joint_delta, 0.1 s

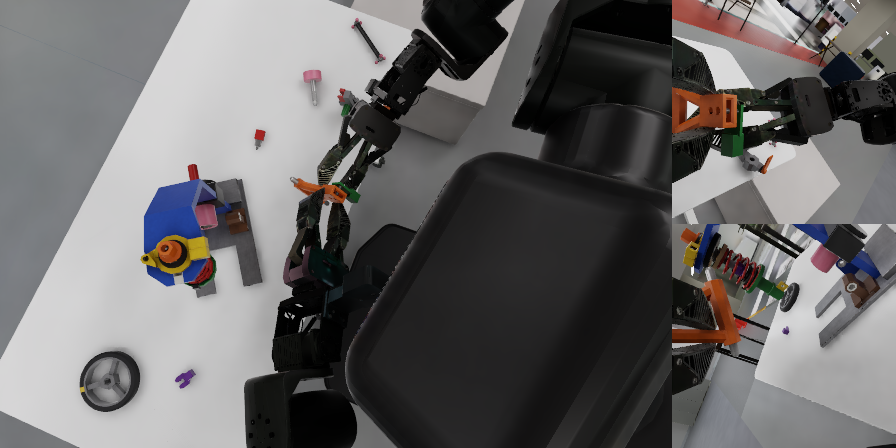R joints 6 -89 47 -118 167 30 -8, 244 -146 255, 24 87 -44, -93 8 -36, 13. L joints -20 47 -73 -141 -19 27 -18, 234 -129 295, 24 -88 -41, -78 8 -62, 30. Camera 161 16 958, 7 -16 -98, -93 -38 0

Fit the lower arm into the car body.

R500497500494499493500518 L500500500498500502499470
